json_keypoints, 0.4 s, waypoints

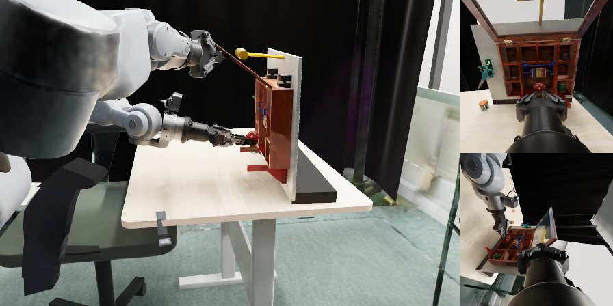R 476 180 342, 59 80 -14, 8 11 99, 0. L 569 282 112, 98 -7 -21, -7 -100 -1, 14. Camera 350 -734 406, 15 94 -30, 99 -15 0
{"right": {"points": [405.5, 83.9, 358.1, 475.3, 178.4, 331.6, 476.9, 180.6, 351.4]}, "left": {"points": [451.9, 290.5, 137.5, 567.7, 265.3, 112.2, 570.2, 299.6, 112.4]}}

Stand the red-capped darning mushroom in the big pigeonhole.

{"left": {"points": [488.3, 288.6, 136.8, 604.7, 270.6, 111.7, 606.1, 290.6, 111.9]}}
